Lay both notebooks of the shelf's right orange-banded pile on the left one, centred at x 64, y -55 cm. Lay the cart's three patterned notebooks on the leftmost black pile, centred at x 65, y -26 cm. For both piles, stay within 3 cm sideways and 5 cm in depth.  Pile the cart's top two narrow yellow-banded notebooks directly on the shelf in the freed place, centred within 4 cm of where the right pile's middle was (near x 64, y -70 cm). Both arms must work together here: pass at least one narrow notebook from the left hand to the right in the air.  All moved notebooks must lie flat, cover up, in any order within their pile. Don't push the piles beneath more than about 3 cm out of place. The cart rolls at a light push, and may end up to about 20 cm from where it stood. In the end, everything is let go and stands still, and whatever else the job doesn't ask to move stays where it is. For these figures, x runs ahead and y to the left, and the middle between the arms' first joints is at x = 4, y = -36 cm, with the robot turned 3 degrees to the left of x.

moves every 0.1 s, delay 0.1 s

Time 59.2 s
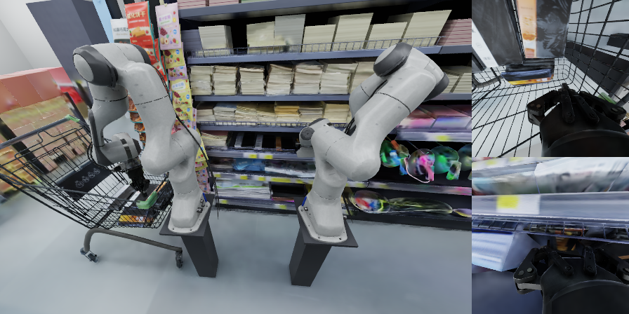C536 R618669501532566567406515530067e643536399 L367676407519592465593472476001e407515402

R507488503501497491500
R507486503502496490500
R508484503502496489500
R508482504503496488500
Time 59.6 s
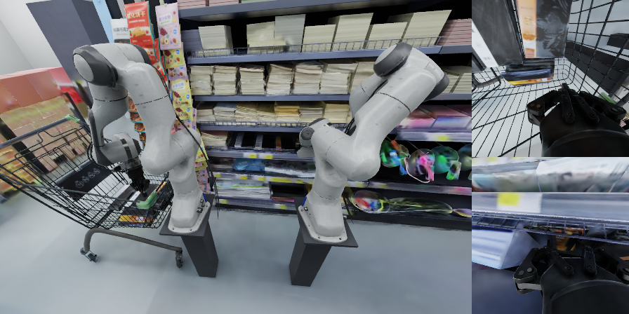C536 R618669501532566568406518527067e643536399 L367676407519592465593472476001e407515402

R508480503503497488500
R508479503503497487500
R508481503504498488500
R508483502503499490500
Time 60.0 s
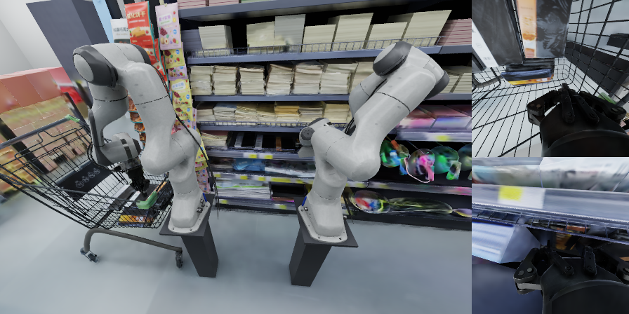C536 R618667501533564569406522524067e642535399 L367676407519592465593472476001e407515402

R508485502503500491500
R508486502503500492500
R508487502503500492500
R508487502503500492500
